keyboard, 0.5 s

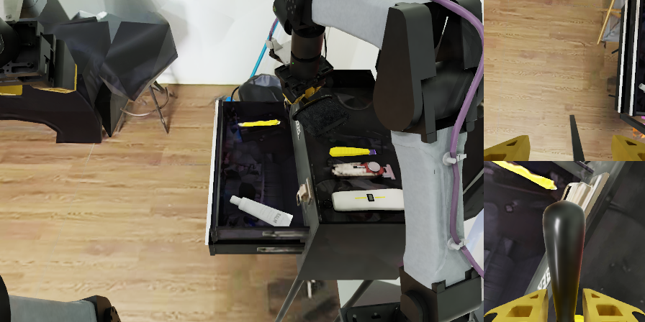R 132 468 562, 8 98 21, 87 -17 46, 20. L -259 257 331, -4 90 44, 100 0 8, 52. Camera 563, 0 78 62, 100 0 0

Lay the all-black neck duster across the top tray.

R> d37 f3 w20 i1 q20 l2 x12
